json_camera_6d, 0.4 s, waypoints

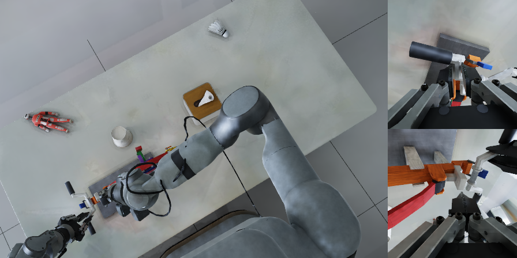R -309 212 1205, -61 14 78, -65 49 -59, 0. L -348 289 1225, 28 -19 94, -82 -55 14, 12. Camera 1365, 0 -24 -97
{"right": {"position": [-0.309, 0.212, 1.205], "rotation": [0.461, 0.863, 0.205, -0.647, 0.486, -0.588], "gripper": 0.000}, "left": {"position": [-0.348, 0.289, 1.225], "rotation": [-0.491, 0.813, 0.313, -0.824, -0.550, 0.138], "gripper": 0.012}}

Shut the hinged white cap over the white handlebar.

{"right": {"position": [-0.310, 0.213, 1.203], "rotation": [0.460, 0.864, 0.202, -0.646, 0.483, -0.592], "gripper": 0.000}, "left": {"position": [-0.348, 0.287, 1.225], "rotation": [-0.491, 0.812, 0.316, -0.824, -0.551, 0.135], "gripper": 0.000}}
